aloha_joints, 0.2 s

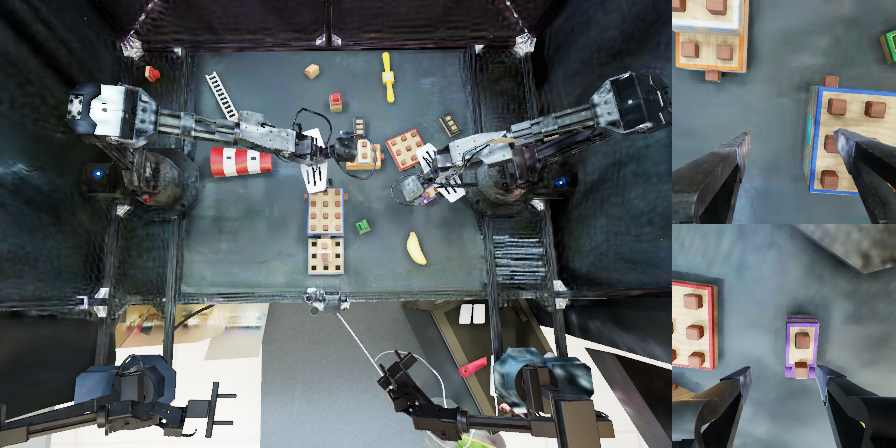R joints 6 -22 52 0 56 -24, -24 -263 71, 0 3 -100, -86 -52 -2, 53. L joints 0 10 13 1 43 -9, -4 4 112, 1 -39 -92, -99 -10 4, 55. Camera -310 -5 1035, 19 -1 -98, -1 -100 1
[-0.008, 0.174, 0.231, 0.019, 0.758, -0.153, 0.84, 0.104, -0.378, 0.913, -0.005, 0.985, -0.424, 0.82]

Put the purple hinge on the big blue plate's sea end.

[-0.012, 0.169, 0.232, 0.017, 0.754, -0.149, 0.83, 0.137, -0.319, 0.980, -0.001, 0.913, -0.394, 0.84]
